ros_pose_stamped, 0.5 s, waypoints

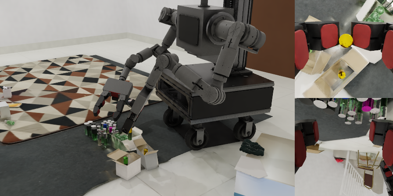R 546 -186 144, 55 66 -50, -81 57 -13, 106. L 506 139 178, 32 -31 -89, -61 -79 5, 2. Camera 941 1679 947, -32 -88 -34, -94 34 0
right_pose: {position: {x: 0.5460, y: -0.1855, z: 0.1439}, orientation: {x: -0.428, y: 0.754, z: 0.176, w: 0.466}}
right_gripper: {position: 0.1060}
left_pose: {position: {x: 0.5062, y: 0.1388, z: 0.1779}, orientation: {x: 0.922, y: -0.311, z: 0.210, w: 0.099}}
left_gripper: {position: 0.0023}

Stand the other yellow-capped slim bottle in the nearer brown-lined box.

right_pose: {position: {x: 0.5460, y: -0.1855, z: 0.1439}, orientation: {x: -0.428, y: 0.754, z: 0.177, w: 0.465}}
left_pose: {position: {x: 0.4531, y: 0.1921, z: 0.1724}, orientation: {x: 0.897, y: -0.379, z: 0.199, w: 0.113}}
left_gripper: {position: 0.0000}
